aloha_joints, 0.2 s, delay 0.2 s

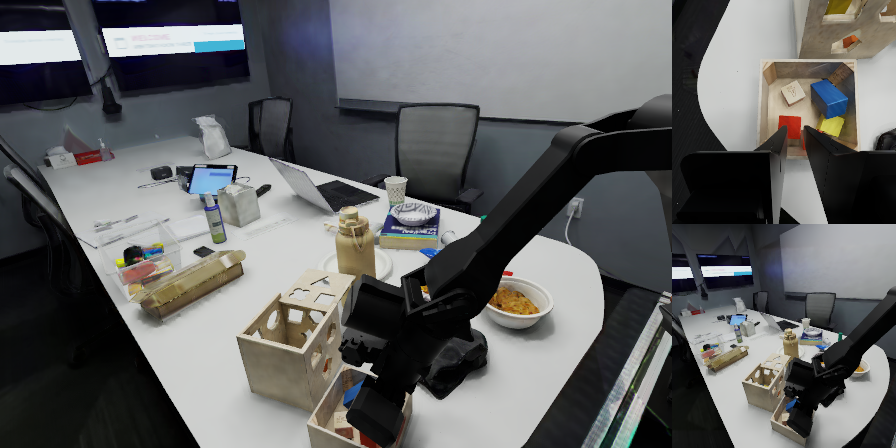R joints 45 113 60 -12 9 20, 314 274 110, 40 18 -90, 39 -92 -1, 15. Camera 34 534 575, 71 -56 -42, -65 -75 -10
[0.782, 1.968, 1.041, -0.214, 0.156, 0.355, 0.18]

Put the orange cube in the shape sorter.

[0.816, 1.954, 0.955, -0.137, 0.175, 0.391, 0.18]
